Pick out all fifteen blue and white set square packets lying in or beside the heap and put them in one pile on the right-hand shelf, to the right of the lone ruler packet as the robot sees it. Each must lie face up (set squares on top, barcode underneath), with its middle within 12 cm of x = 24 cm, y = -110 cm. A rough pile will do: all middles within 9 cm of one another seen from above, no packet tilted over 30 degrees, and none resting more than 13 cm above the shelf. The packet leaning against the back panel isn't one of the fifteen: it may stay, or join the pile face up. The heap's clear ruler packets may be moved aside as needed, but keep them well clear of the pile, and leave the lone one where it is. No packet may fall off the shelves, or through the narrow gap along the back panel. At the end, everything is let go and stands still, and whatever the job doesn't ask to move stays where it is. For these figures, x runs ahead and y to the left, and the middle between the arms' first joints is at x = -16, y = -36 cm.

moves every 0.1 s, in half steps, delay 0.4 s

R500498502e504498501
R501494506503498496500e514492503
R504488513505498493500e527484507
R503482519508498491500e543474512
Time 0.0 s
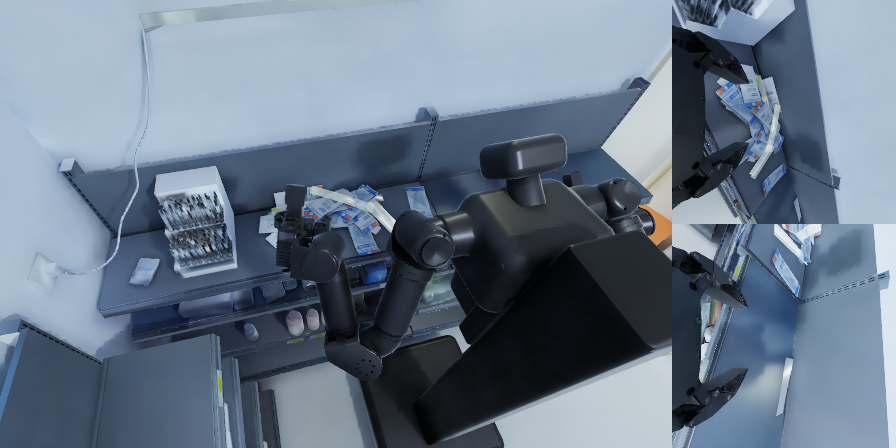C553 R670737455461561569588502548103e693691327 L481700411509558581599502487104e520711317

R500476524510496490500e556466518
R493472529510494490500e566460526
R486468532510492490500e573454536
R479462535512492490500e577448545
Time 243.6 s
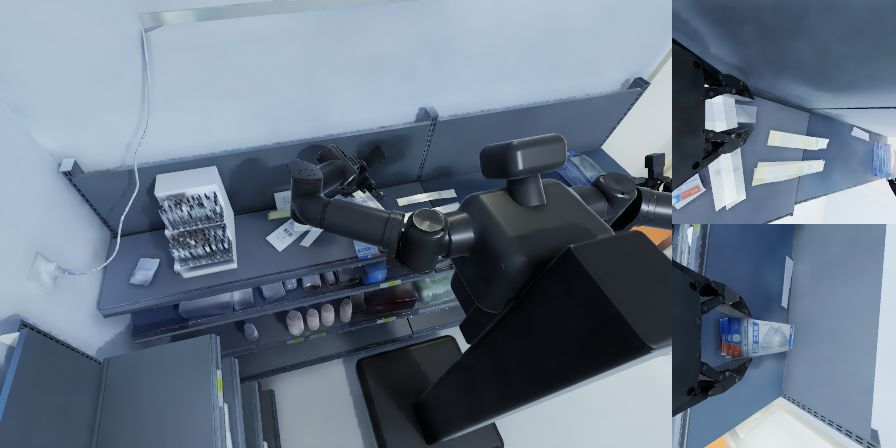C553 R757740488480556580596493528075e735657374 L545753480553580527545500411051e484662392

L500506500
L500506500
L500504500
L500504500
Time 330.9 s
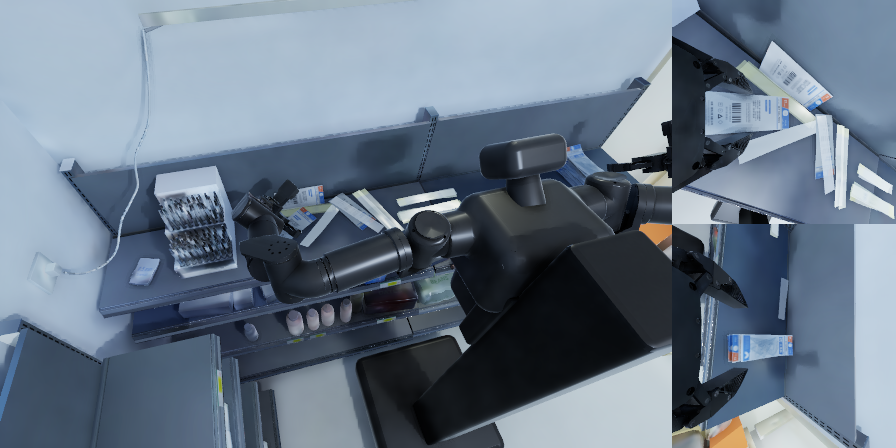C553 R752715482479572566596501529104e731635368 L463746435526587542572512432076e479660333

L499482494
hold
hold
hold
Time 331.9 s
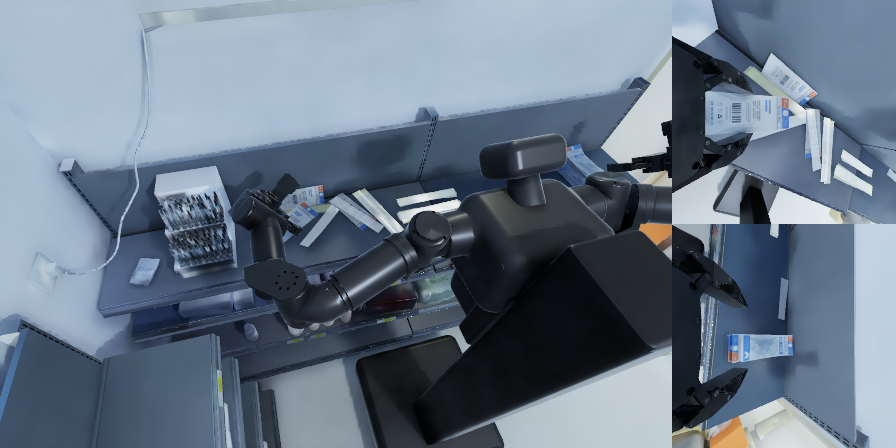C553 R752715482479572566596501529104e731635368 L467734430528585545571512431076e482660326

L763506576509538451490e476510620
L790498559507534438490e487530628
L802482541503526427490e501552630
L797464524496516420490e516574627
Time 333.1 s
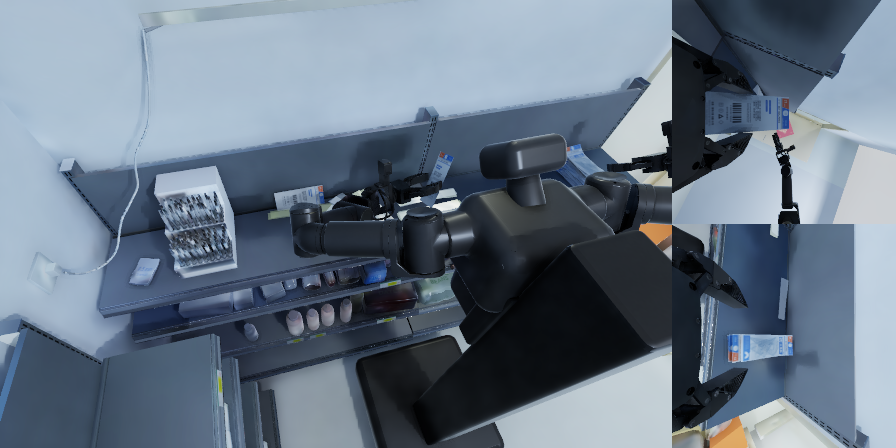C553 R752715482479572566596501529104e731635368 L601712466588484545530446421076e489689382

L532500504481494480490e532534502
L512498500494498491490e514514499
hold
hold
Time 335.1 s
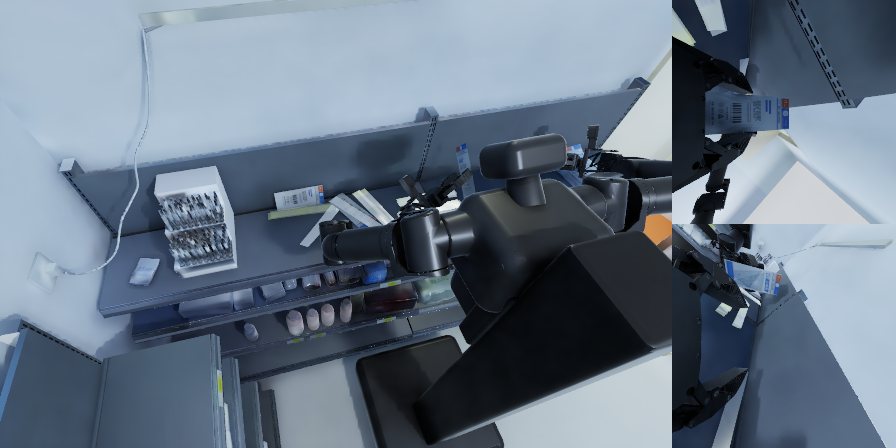C553 R654712491409509540537561570104e732653400 L616710469575471559517421441076e502704386

R410484457480498551500e462574544
R439492467485500536500e468556529
R465496477490500521500e481534517
R486500489494500509500e491514506
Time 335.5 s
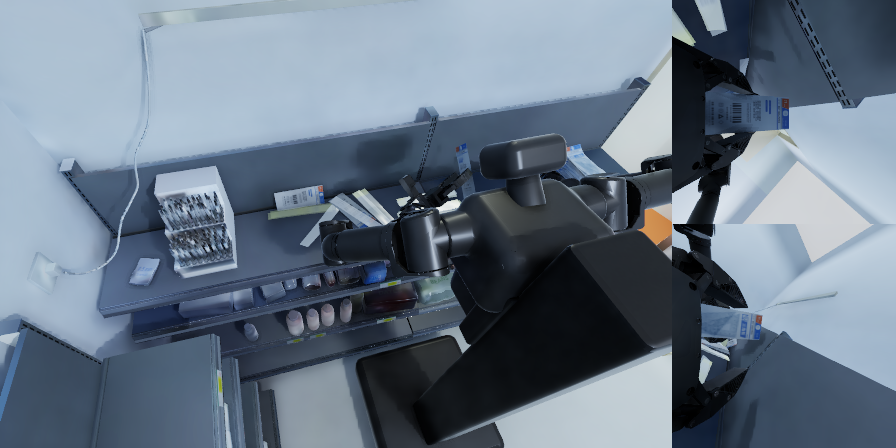C553 R626705482411469535499575566104e727667414 L616710469575471559517421441076e502704386

R494500497
hold
hold
hold
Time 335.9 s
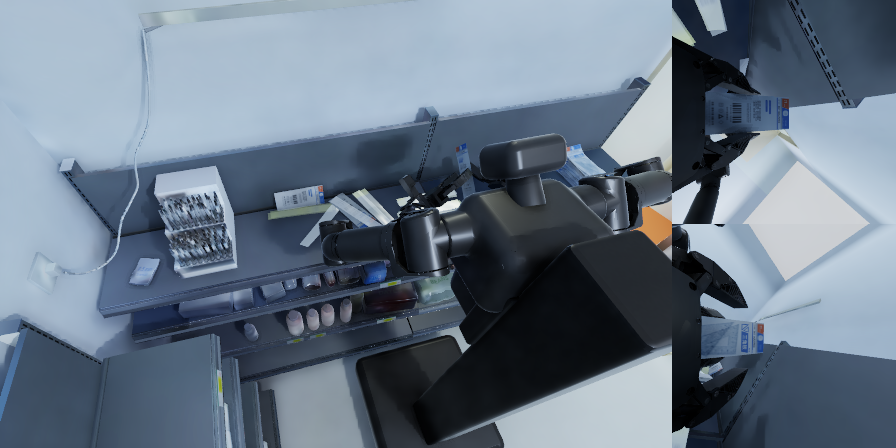C553 R618704478418457538486579560104e723676419 L616710469575471559517421441076e502704386

hold
R488498498
R476498496
R472498495
R472498497
R470498497
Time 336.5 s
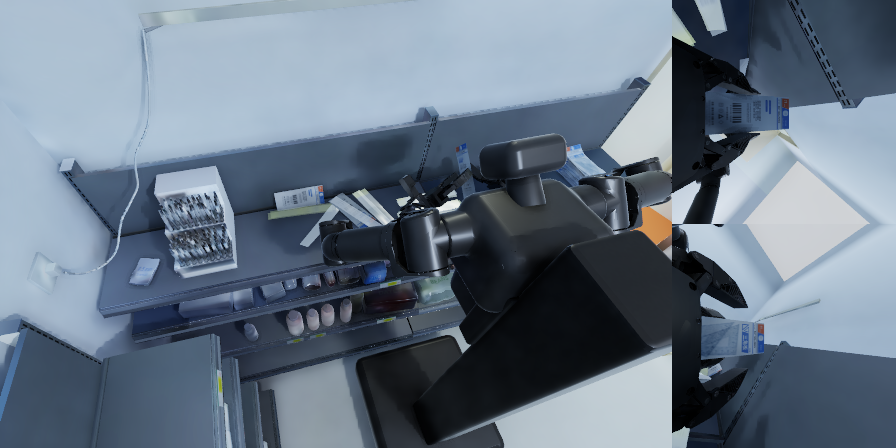C553 R617703478418457538486579560104e722677419 L616710469575471559517421441076e502704386

R472496497
R482498497502500500460
R492498499502500500460
R496502499500500498464
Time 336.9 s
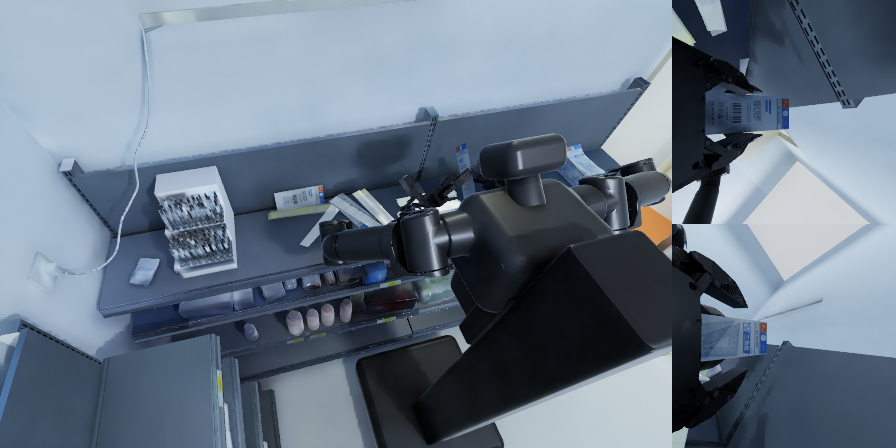C553 R612703477418457538486579560104e721679421 L616710469575471559517421441076e502704386

R500502502500500498480
R498500500500500500488
R500500500500500500488
R500500500500500500488
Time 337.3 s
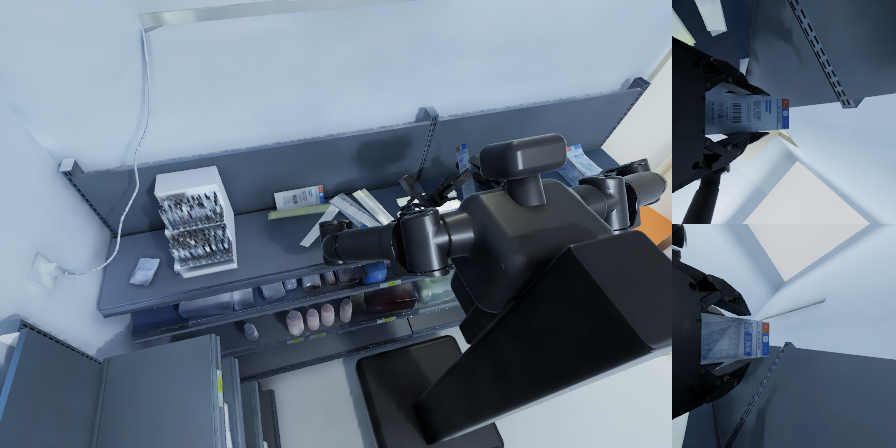C553 R610703477418456538485579560076e719680422 L616709469575471559517422440076e502704386

hold
L500500500500500502528
L498500500500500502528
L496496497500500500523
L496496497500500500510
R515482505 L475478493
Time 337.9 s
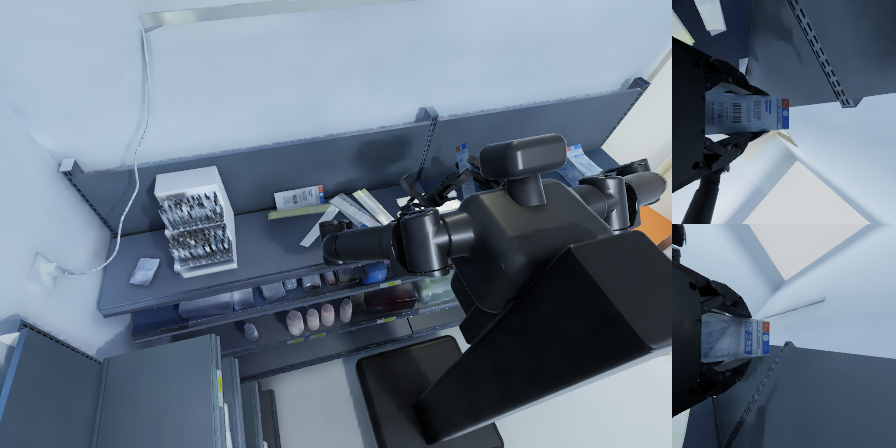C553 R609703477418456538486579560076e719680422 L616710469575472560517421441079e502704386

R531464508 L453462489
R548444513 L433446488
R554436514 L425438486
R537458511 L450460493
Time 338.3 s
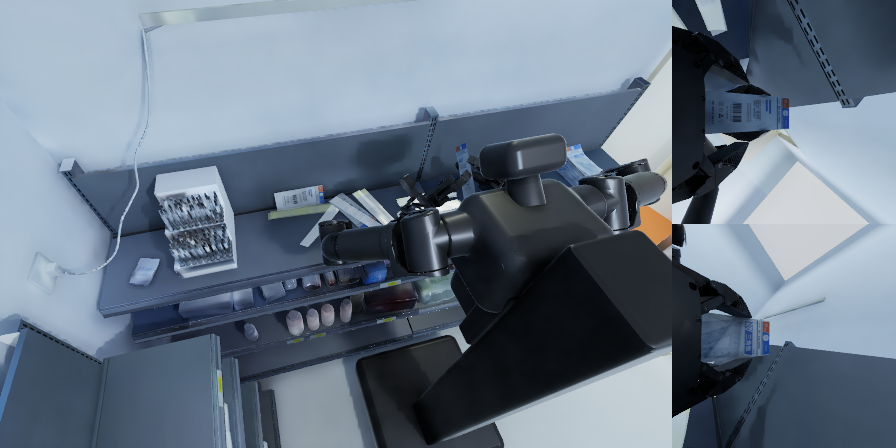C553 R611701477418457538486579559076e722677420 L613707468575472559517421441103e498701383

R513482506 L480484498
L498496498
hold
hold
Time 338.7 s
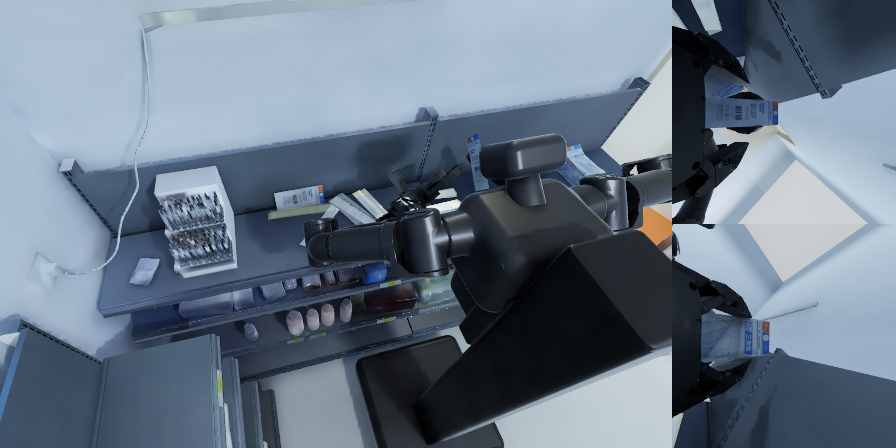C553 R619693479418457538486579560076e726671417 L603699466575472560518421441103e491695379

hold
R511512508501500492490e505492493
R543550534504504468490e516476481
R598606575508514434490e525452462
R678646608507524404490e530430448
R770660626503532381490e529412442
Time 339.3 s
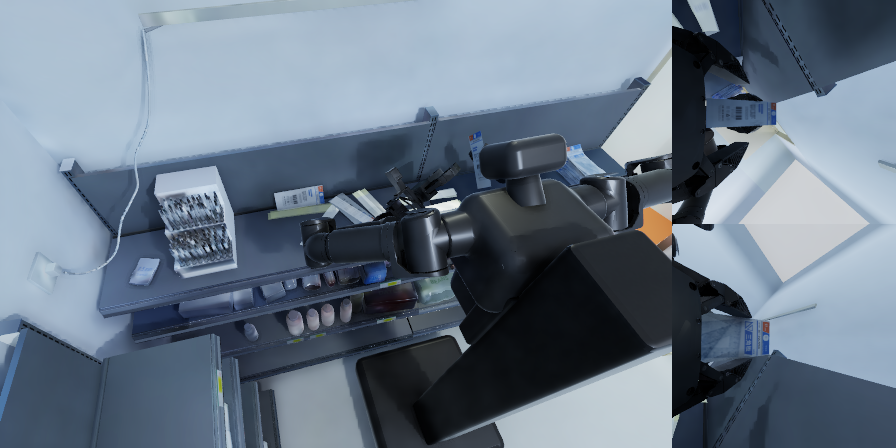C553 R620694480416460537489579560076e728667414 L602698466575472560517421441103e490694378

R696588584503524425490e515442464
R746564577500530421490e507434471
R849564572494540389490e504414466
R782518561500534421490e501434472
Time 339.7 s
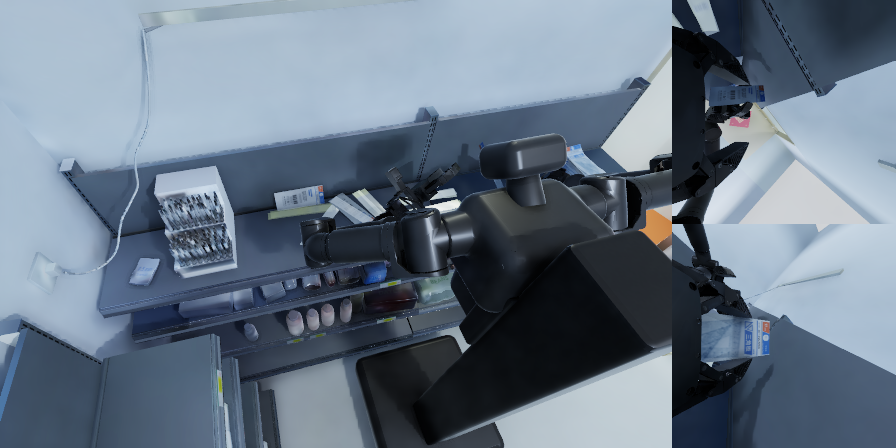C553 R651721497413512547542568561076e731657408 L602698466575472560518421441103e490694378

R754472536500530435490e495444481
R771462517495532426490e493444484
R704446519501526449490e494456487
R595464505500514476490e495478495
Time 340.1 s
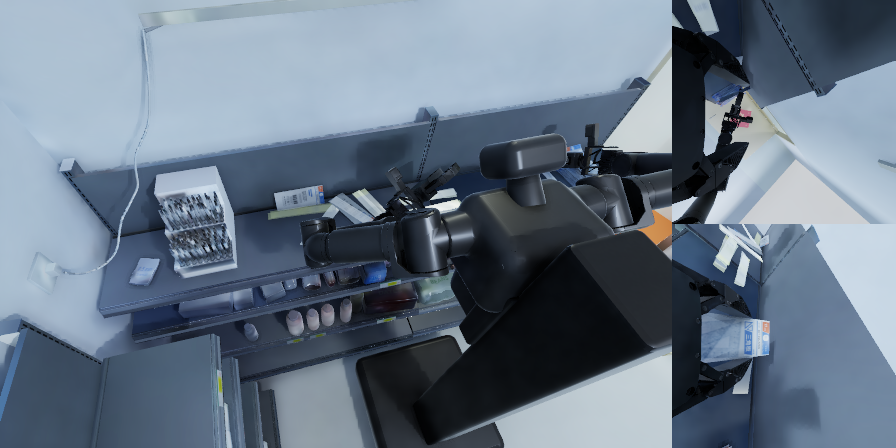C553 R705729511446555564584529546076e733643401 L602698466575472560517421441103e490694378

R541492497498506489490e498492500
R524490500501502494490
R504500501
R502502500
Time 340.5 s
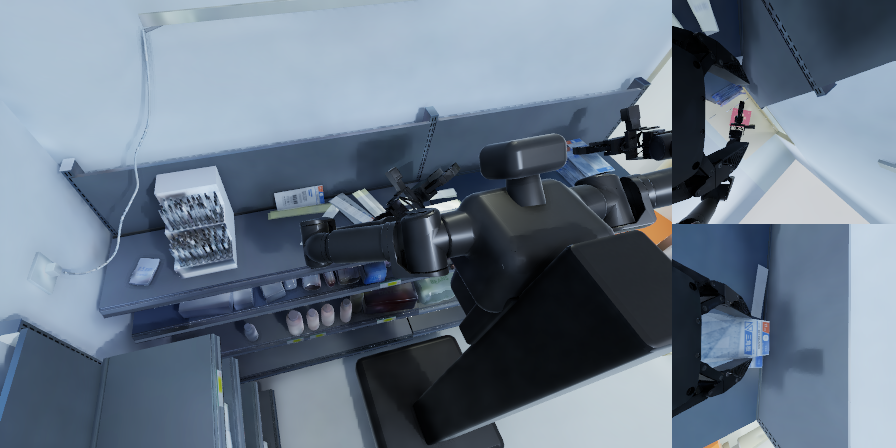C553 R741724513478570568595500531076e732635398 L602698466575472560517421441103e490694378

R504502499
R504502499
hold
hold
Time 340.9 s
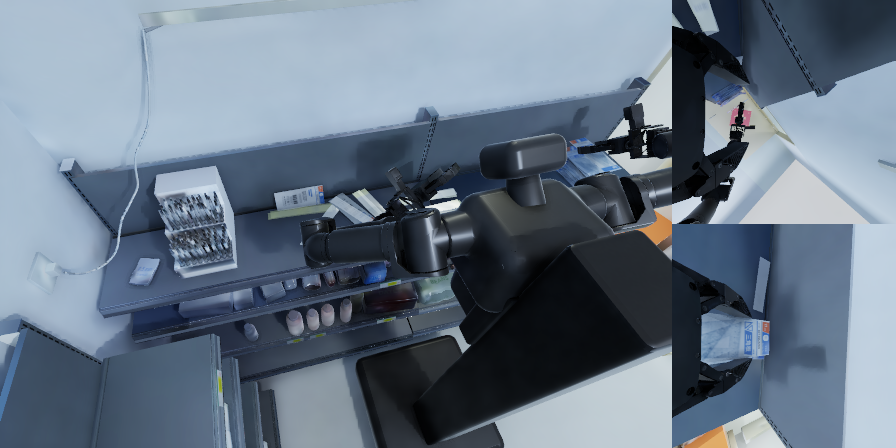C553 R744722513480570568595497531076e732635398 L602698466575472560517421441103e490694378

hold
L501500504e502500502
L499502514496498501500e500494510
L499504528489494504500e499488518
L499504538484490507500e497480528
L498504544482488511500e497470536
L495512548477488514500e496462542
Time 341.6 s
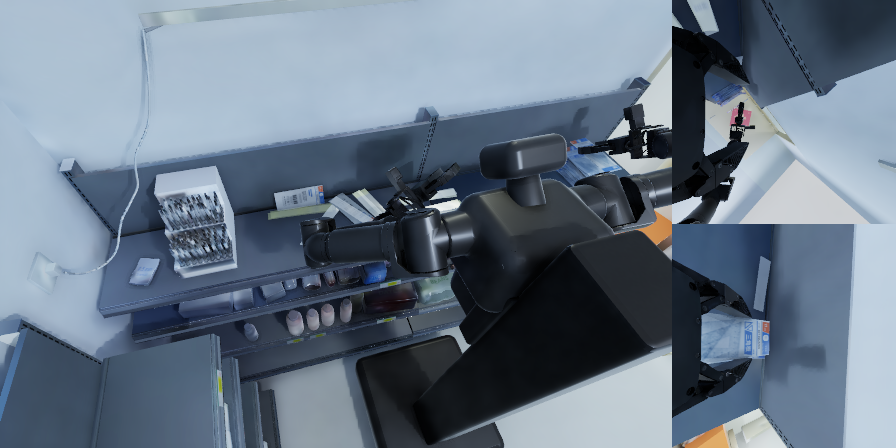C553 R744722513481570568595497530076e732635398 L602699468575474561519420443103e490693380

L491518551474486518500e496454544
L483526550470482521500e496444546
L474534544467482524500e495436548
L463542534464482530500e496426544
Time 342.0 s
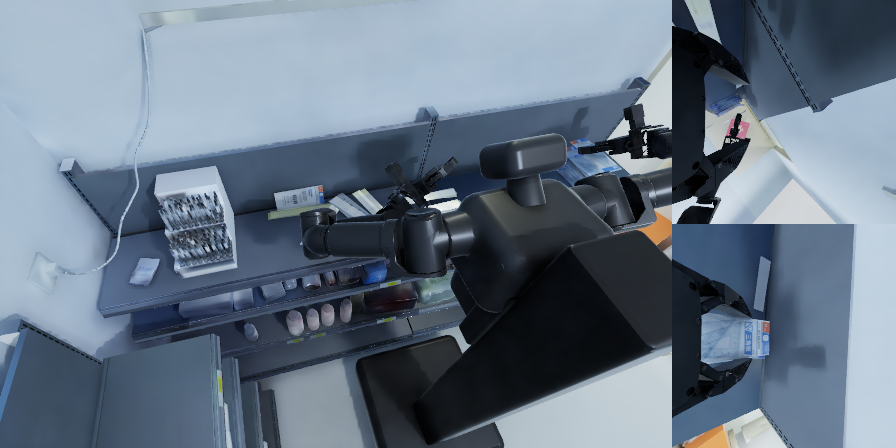C553 R745722513480570568595497530076e732635398 L601703476571489570529414457103e489687385

L445548524463478536500e497420540
L429550511463476538500e498414534
L409550498460474541500e499410528
L389546486460470543500e500406520
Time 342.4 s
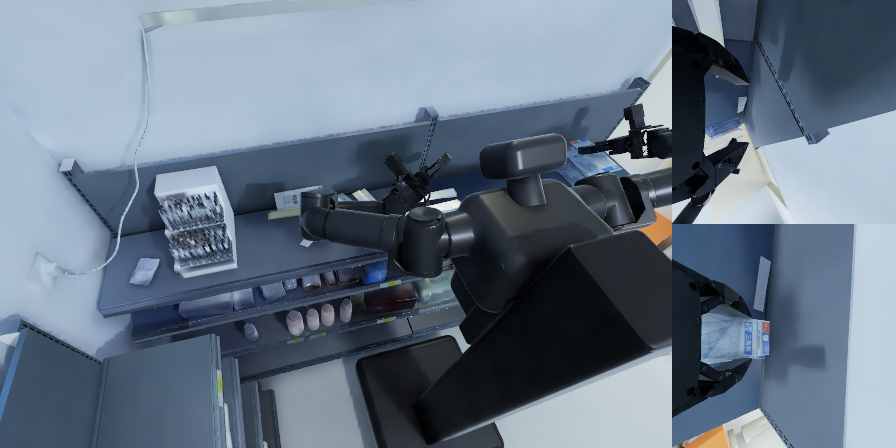C553 R745722513480570568595497530076e732635398 L594713485559522578549414487103e488676393

L375534473462468544500e502406513
L365526457462468544500e503408505
L359510446464468542500e505412497
L361496438468466541500e506416491
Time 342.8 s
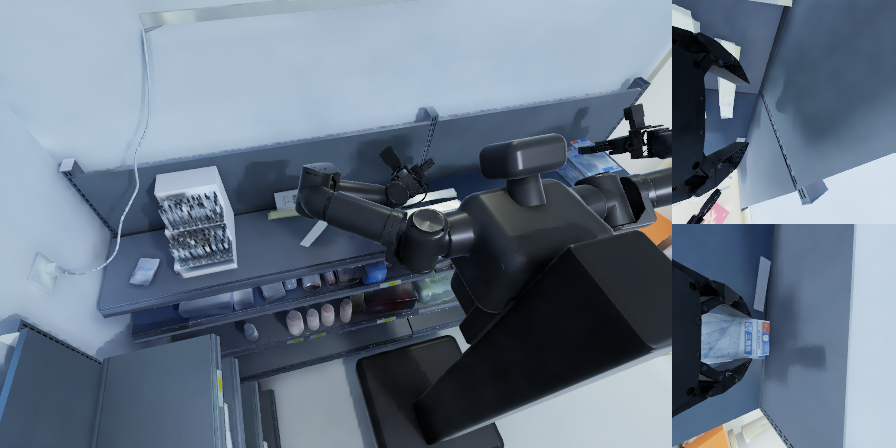C553 R745722513480570568595497531076e732635398 L575727484531560574570434525103e487659398

L368484433471466537500e506426487
L382480432474470532500e507434485
L398474437479472529500e505442483
L419474445482476523500e507454485
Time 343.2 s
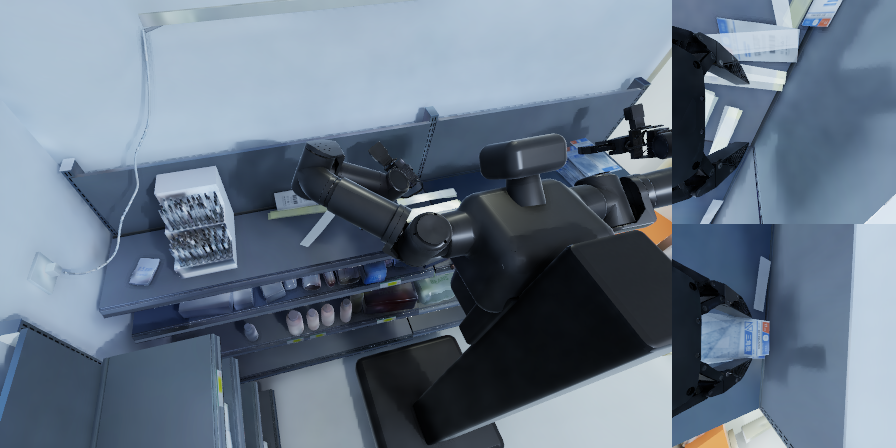C553 R745722513480570568595497531076e732635398 L542732469488584552574473561103e488641397

L445478457487484516500e504466489
L466484475494490509500e504478491
L485492491497496504500e503490496
L494498499
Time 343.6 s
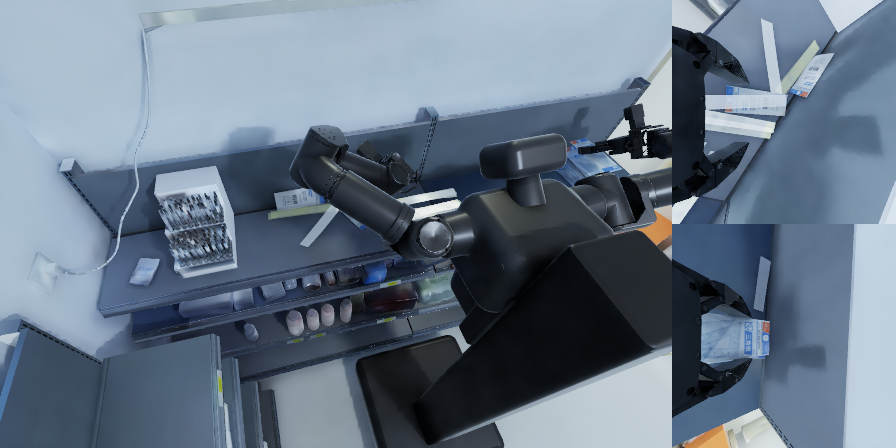C553 R745722513480570568595497531076e732635398 L525729457466587535565495576103e489632395

hold
hold
hold
hold
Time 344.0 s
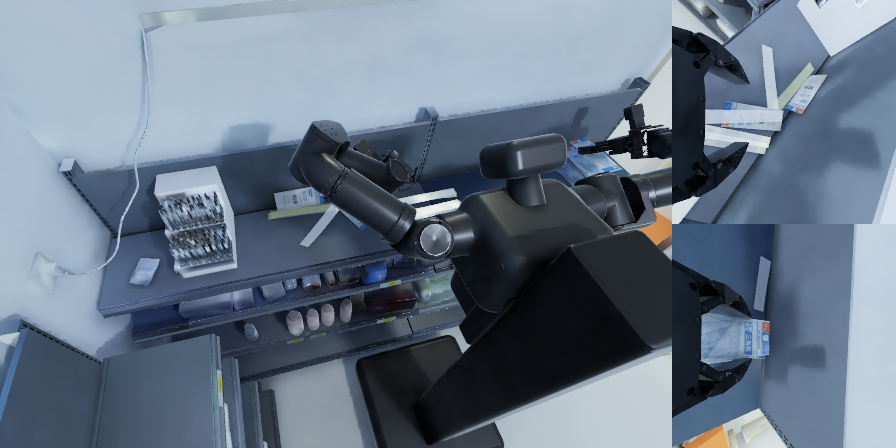C553 R745722513480570568595497531076e732635398 L521727454461587531562500578103e489629394

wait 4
L499514504e504506511
L497550514e512526533
L494596521500498500500e518554556
L495626515e525574565
L501626504e526578558
L505590497496502501500e519558538
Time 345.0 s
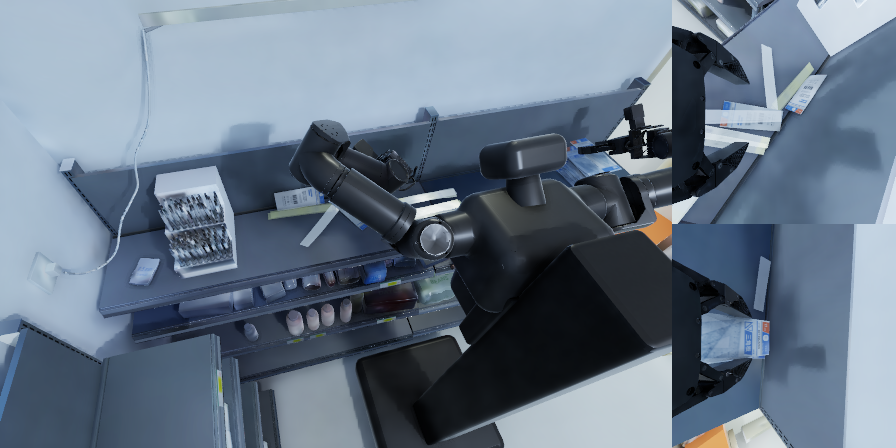C553 R745722513480570568595497531076e732635398 L520733457461586532561499579103e491633398

L505544493e509528516
L503512496
hold
hold
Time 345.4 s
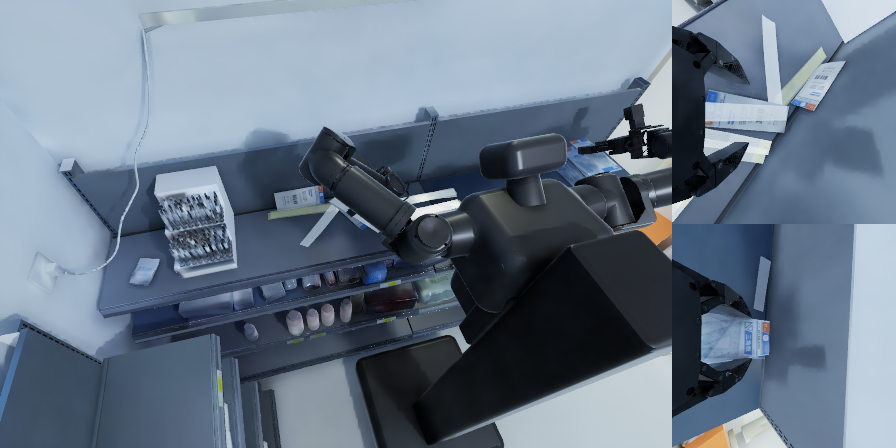C553 R745722513480570568595497531076e732635398 L519752459460587531561500579103e494642406

hold
L502502502500500500460
L502504502500500500460
L502506500500500500460
L502504500500500500469
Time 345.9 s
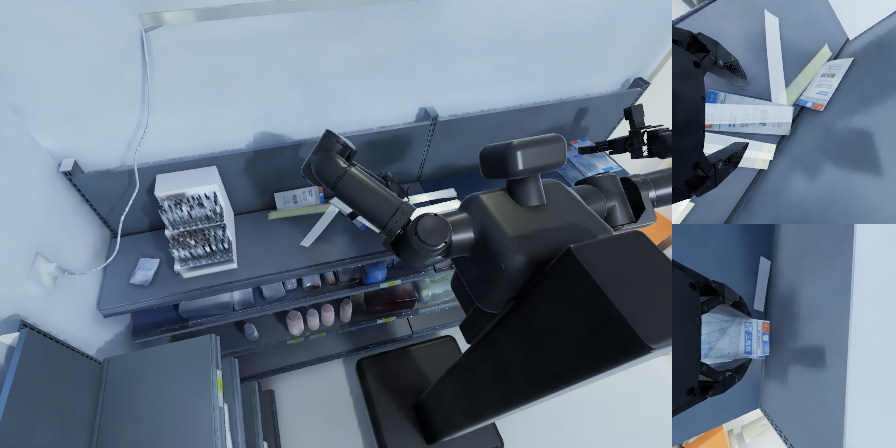C553 R745722513480570568595497531076e732635398 L519753458460587530561500579103e495644407

L502504500500500500484
L500504502500500500492
L500506500
L502504500
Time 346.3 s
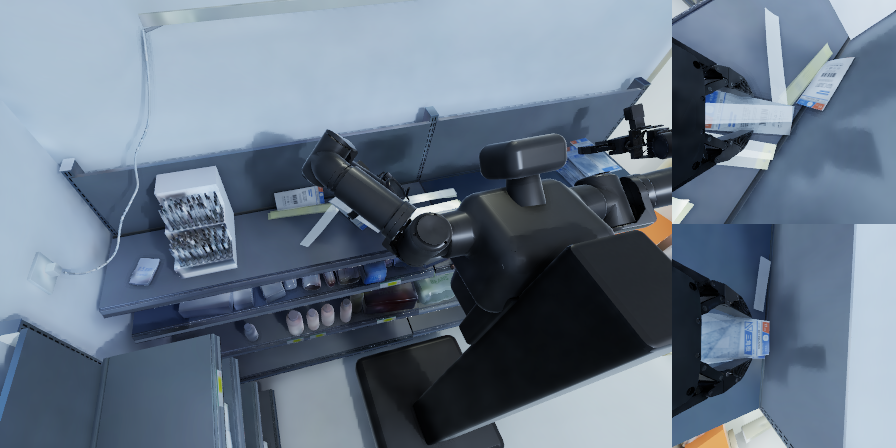C553 R745722513480570568595497531076e732635398 L520754458460587530561501579056e495645408

L502504500
L500504502
L500504502
L502504500
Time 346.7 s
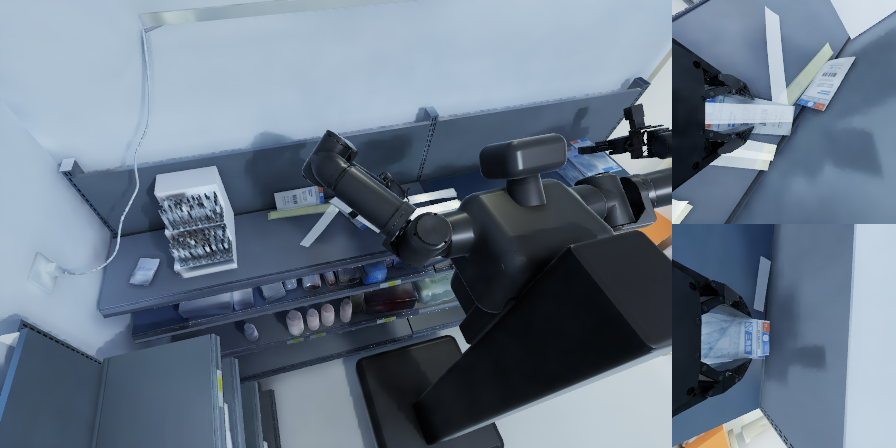C553 R745722513480570568595497531076e732635398 L520755458460587530561501579051e495645408

L500500500
hold
hold
hold
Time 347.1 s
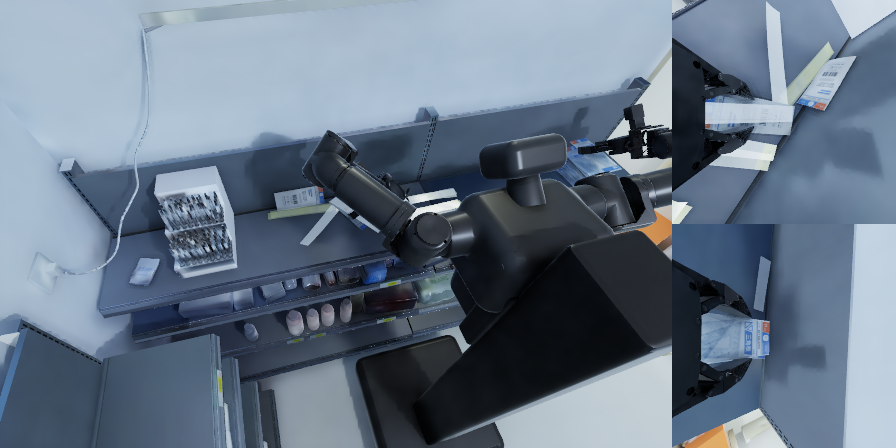C553 R745722513480570568595497531076e732635398 L519755459460587530561501579051e495645408

L498500500500500500494
L498500502500500500494
L498500500500500500490
L500500500500500500493
L500500500500500500474
L500500498500500500476
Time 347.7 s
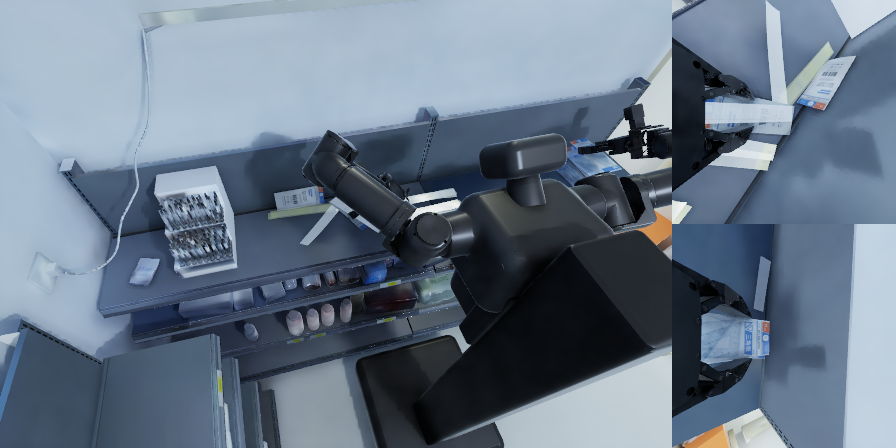C553 R745722513480570568595497531076e732635398 L519755459460586530561501579047e495645408

L500502498500500500482
L500502498500500500482
L500502498500500500482
hold
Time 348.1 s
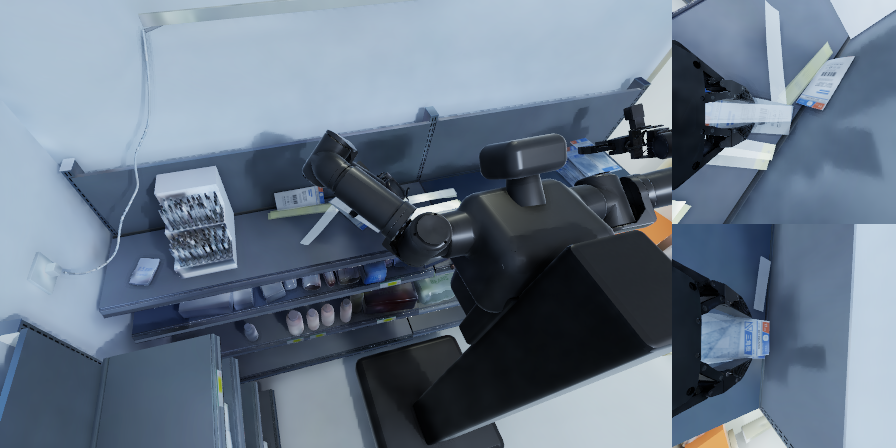C553 R745722513480570568595497531076e732635398 L519754459460586531561500579038e495645408

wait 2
R503508507
R506514511
R507518516
R511520518
R511520518
R506514513
R506514511
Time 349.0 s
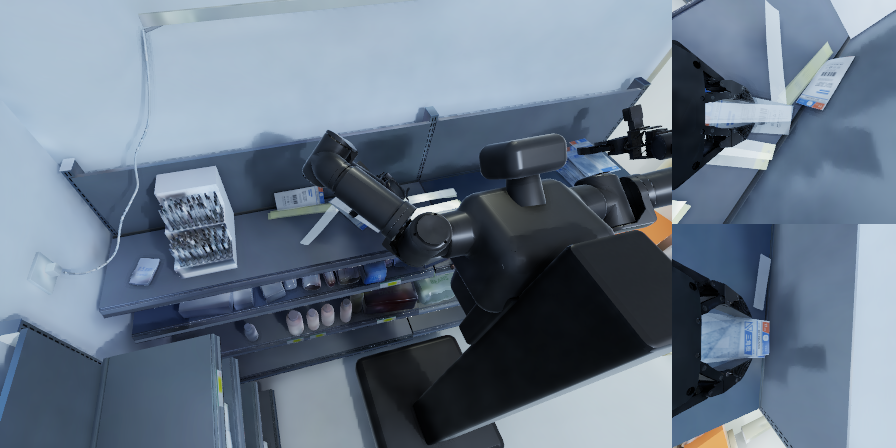C553 R746725515480570568595497531076e732638400 L519754459460586531561500579038e495645408

R508520514
R504518509
R501516504
R504518503
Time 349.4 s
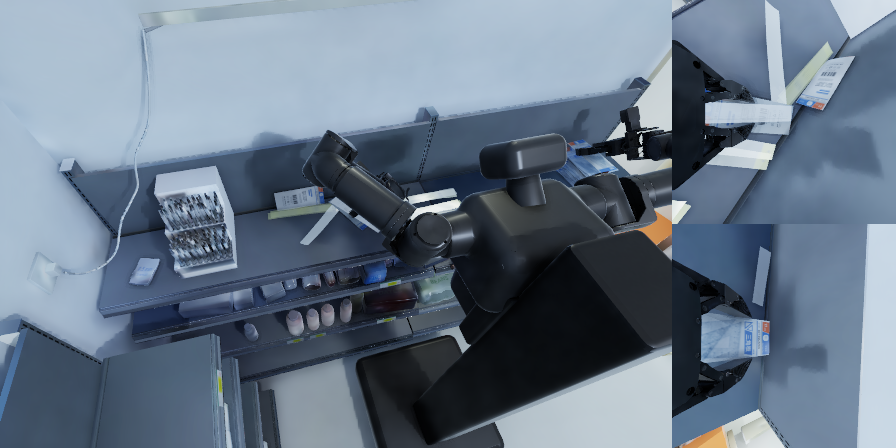C553 R747728518480570568595497531076e732642403 L519754459460586531561500579038e495645408

R502518502
R500516500
R500506500500500500529
R500500498500500500529
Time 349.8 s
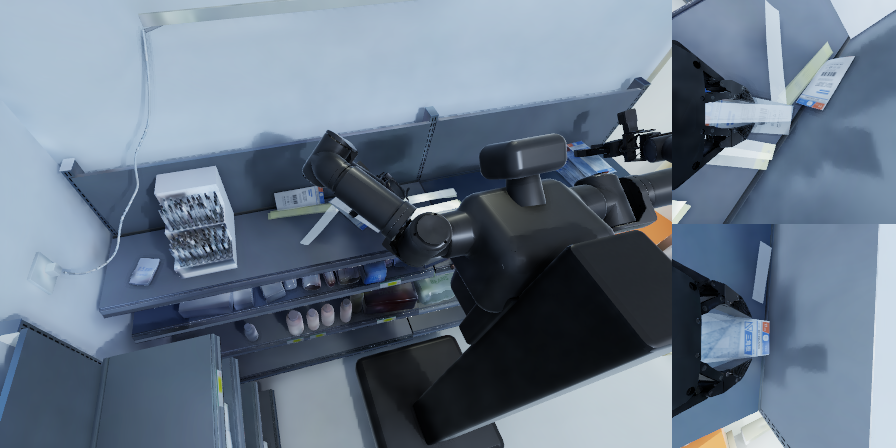C553 R748732519481570568595497531076e732645404 L519754459460586531561500579038e495645408

R502496500500500500524
R500494500500500500511
R500486500 L500492498
R500478500 L500484498
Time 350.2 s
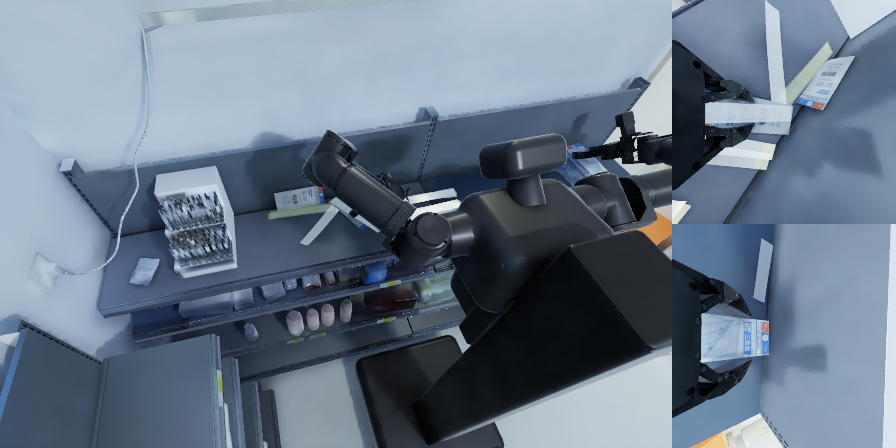C553 R748734519480570568595497531093e732647405 L519754459460586531561500579038e495645408

R498460500 L500462498
R496446497 L500446500
R492432476 L503430496
R486426455 L504422491
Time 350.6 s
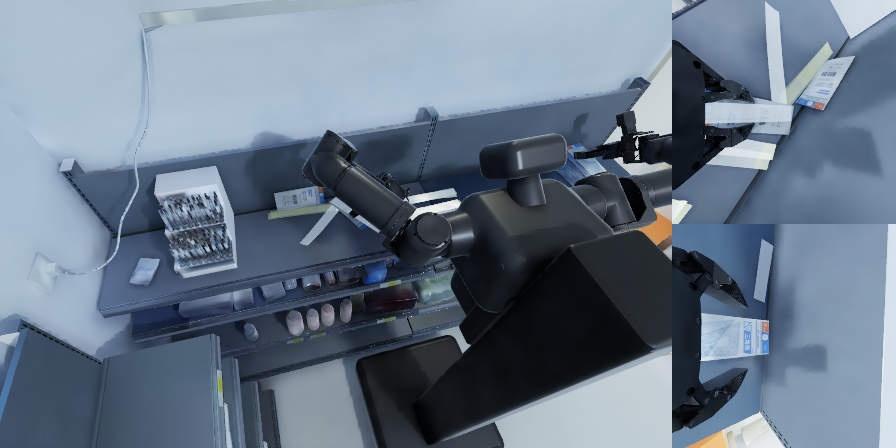C553 R748731519481571568595497530104e732644403 L519753458460587530562501579038e494643407

R487426437 L507420485
R486428430 L507420483
R492456456 L503448492
R497486485 L500476502
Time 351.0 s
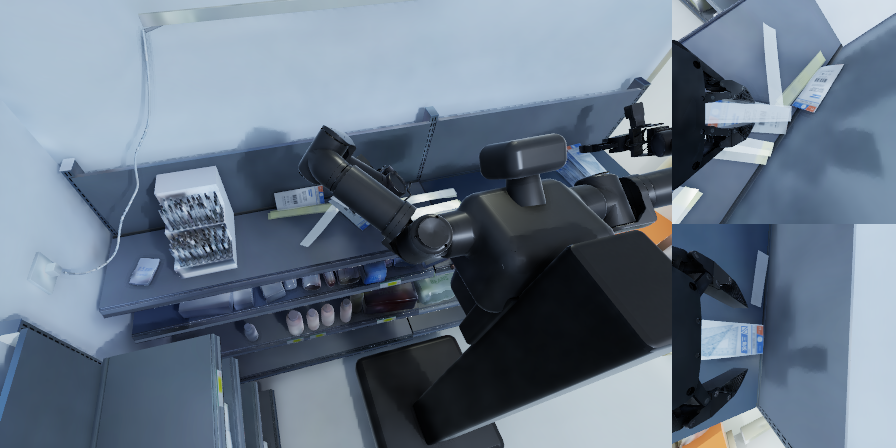C553 R747720514480570568595497531104e731636399 L520742456460587530561501579038e493637403

R496500499 L500494502
R498500500
hold
L526512505500510502490e514508523
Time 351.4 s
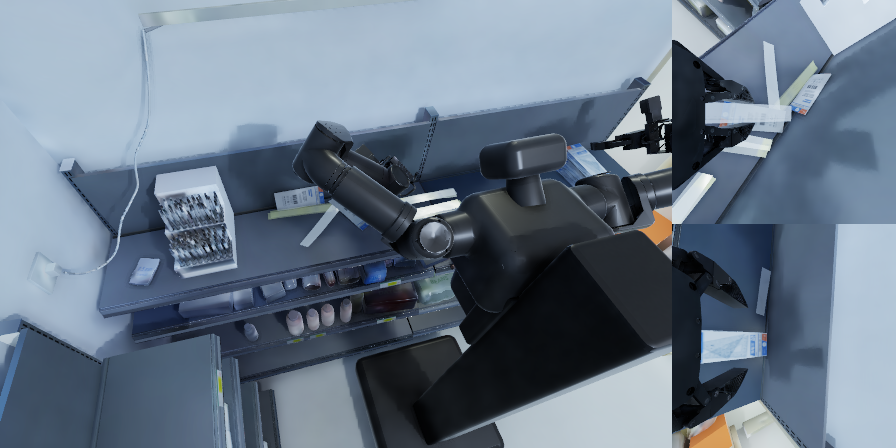C553 R745711506480571568595497531104e730625391 L521733454460586531561500579038e491631398

L596544509499534504490e550532574
L665574500498552502490e581560612
L660574480494548497490e578564596
L585544479495524495490e540536546
L524514490
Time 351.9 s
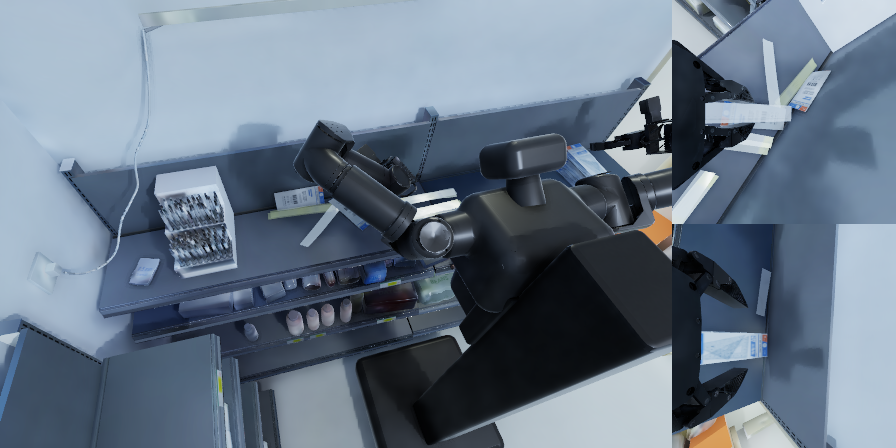C553 R745711505480570568595497531104e730625390 L528735456462585536569500573038e494634403

L502502500
hold
hold
hold
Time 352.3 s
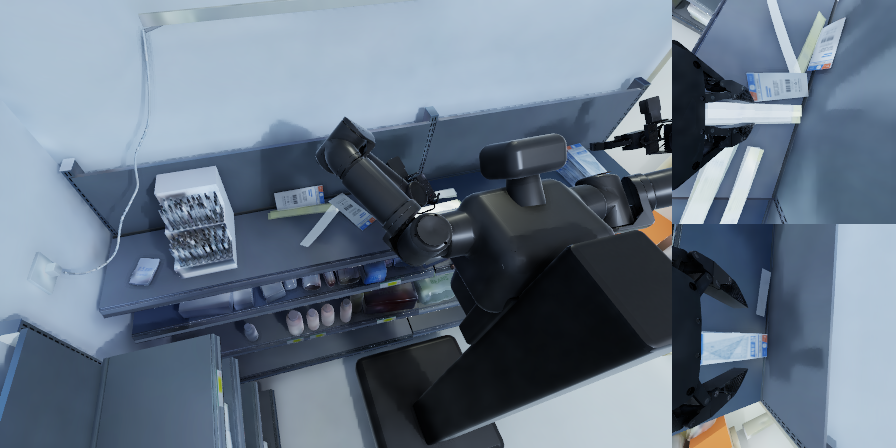C553 R745711505480570568595497531104e730625390 L548744454472587541582500557038e504641415

L499508508
L497518516
L494522519
L496516513
L498518512
L498524512
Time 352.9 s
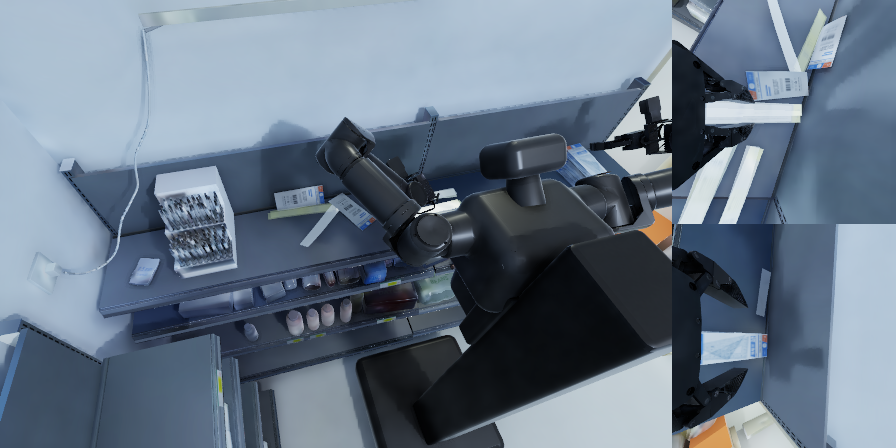C553 R745711505480570568595497531104e730625390 L548745455472587541582500557038e504642415

L499518508
L500518502
L500520500
L500514500500500500522
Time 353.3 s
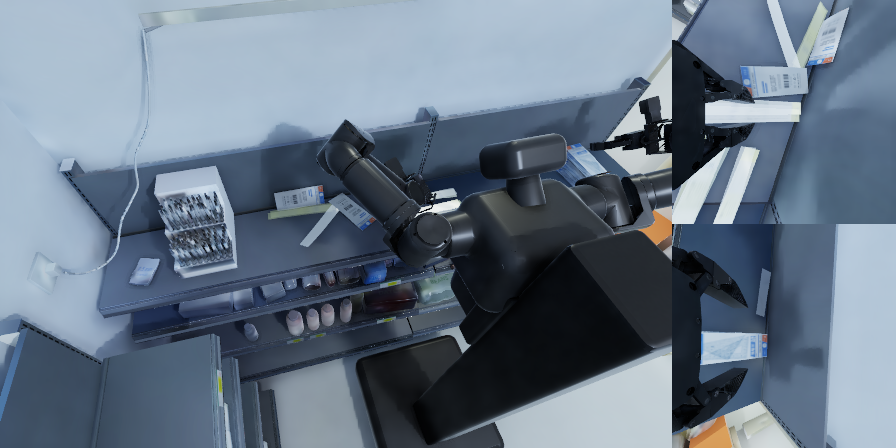C553 R745711505480570568595497531104e730625390 L547749458472587541582499557038e504644416

L500502500500500500522
L500496502500500500518
L500494502500500500507
L500486502
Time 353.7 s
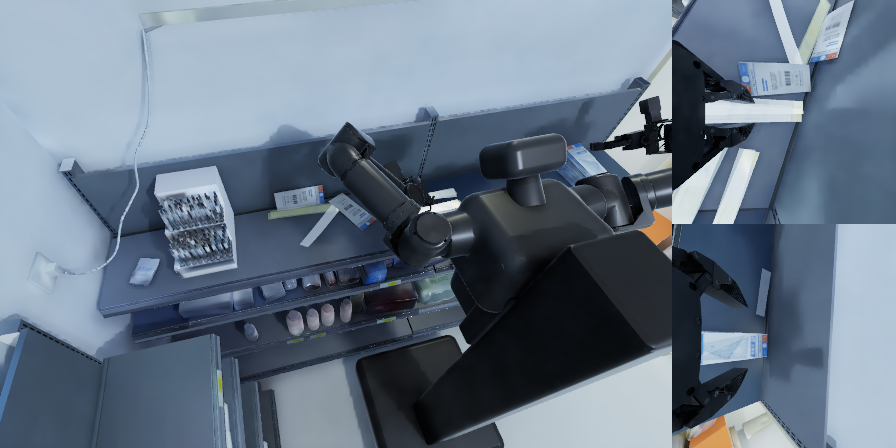C553 R745711505480570568595497531104e730625390 L547753458472587541582500557040e505646417

L500480500
L498462502502498500540
L496448501502500500540
L480432498502500500536
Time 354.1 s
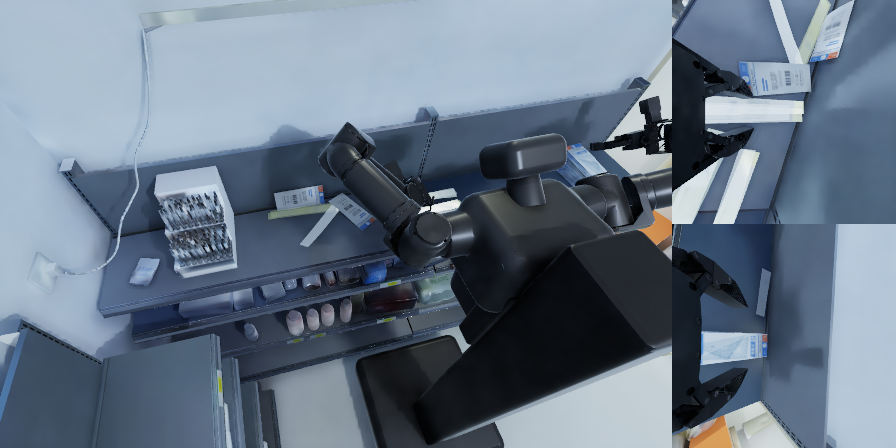C553 R745711505480570568595497531104e730625390 L547752458472587541582500557058e505645417

L462422495502498500518
L452418495502498500507
L448418497
L465448500
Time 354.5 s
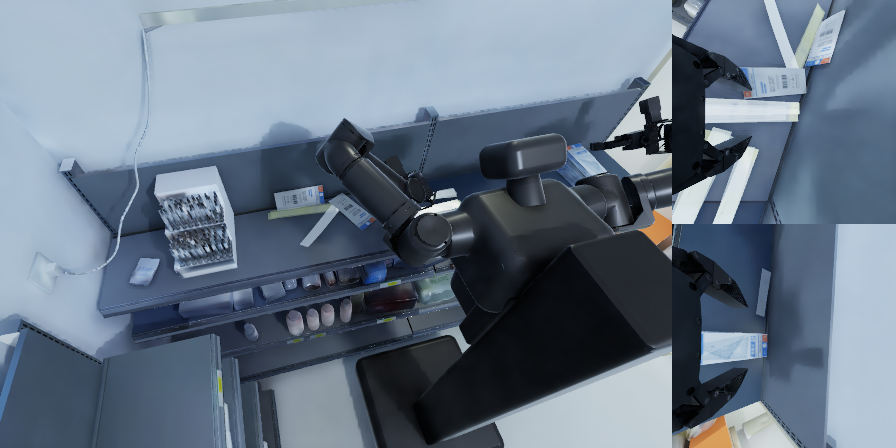C553 R745711505480570568595497531104e730625390 L545741457471587540582501557098e500638410

L485476505
L498496500
hold
hold
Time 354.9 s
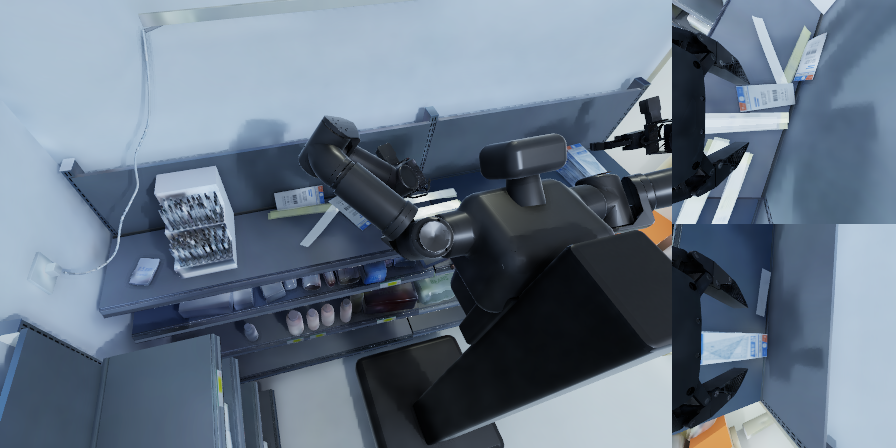C553 R745711505480570568595497531104e730625390 L537730456471587541582500557103e494630401

L479514516500494498500e486518489
L422548549503484496500e460558472
L362586556500474498500e445588453
L359588527496472501500e455576455
L425552501496484501500e480540478
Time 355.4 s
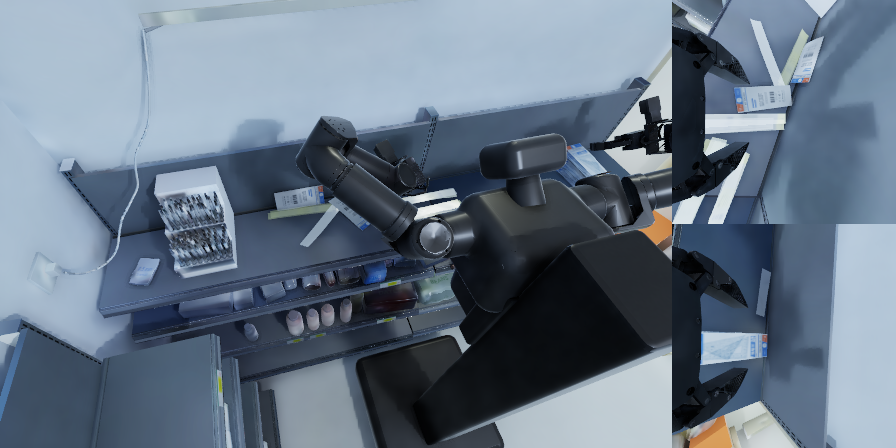C553 R745711505480570568595497531104e730625390 L534731459471586541581499558103e490634397

L484516497
hold
hold
hold
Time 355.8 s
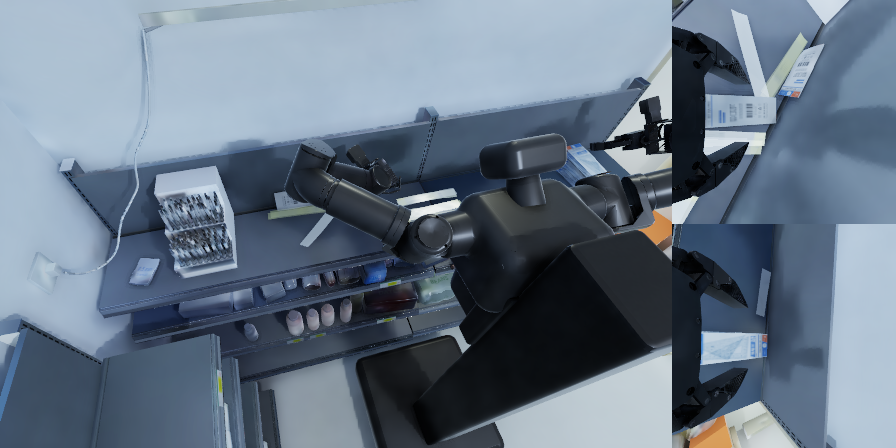C553 R745711505480570568595497531104e730625390 L514743465465586536573501569103e485643393

L502526500e506514513
L507574497501500504500e519540542
L508590487499500506500e525550551
L512562480495502503500e517532531
L506522491
hold
